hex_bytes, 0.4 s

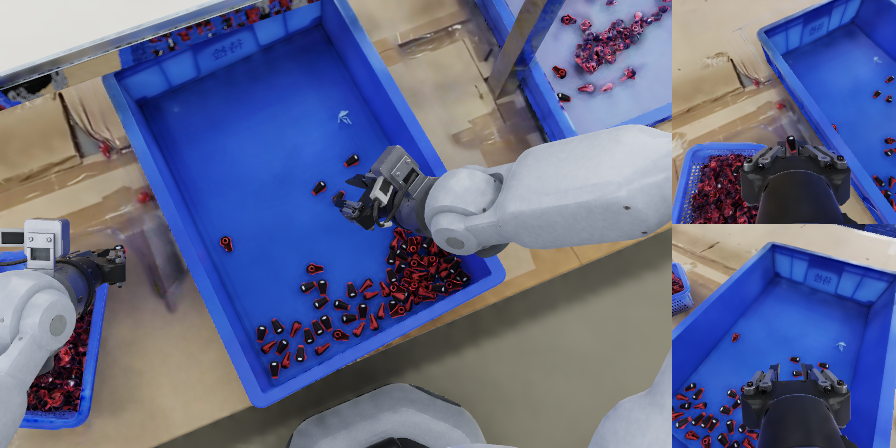R 11 991 314, -48 81 34, 57 -1 82, 36. L -317 960 213, 3 90 43, 100 -1 -4, 15. Camera 1132, 0 97 26, 100 0 0

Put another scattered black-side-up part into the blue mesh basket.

96A405AD280F9787F69705EC36C9A27D67AC844FFF
